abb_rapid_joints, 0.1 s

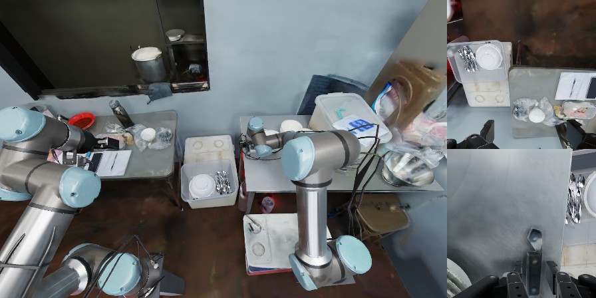R joints 101 -55 99 -150 -94 14, 656 -157 20, 27 -2 -96, 6 100 0, 33. L joints 72 -127 112 -104 -82 -16, 371 457 435, 49 -1 -87, 0 100 -2, 88. Camera -97 50 971, 62 -3 -78, -7 -100 -1
T_ROB_R: MoveAbsJ [100.7,-55.1,99.4,-149.7,-94.1,14.1], vmax, fine, tool0;
T_ROB_R: g_MoveTo 33.4;
T_ROB_L: MoveAbsJ [72.3,-127.3,112.2,-103.5,-82.4,-15.9], vmax, fine, tool0;
T_ROB_L: g_MoveTo 87.5;

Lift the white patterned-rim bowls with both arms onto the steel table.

T_ROB_R: MoveAbsJ [100.8,-55.4,99.3,-149.3,-94.1,14.2], vmax, fine, tool0;
T_ROB_R: g_MoveTo 35.1;
T_ROB_L: g_MoveTo 87.6;
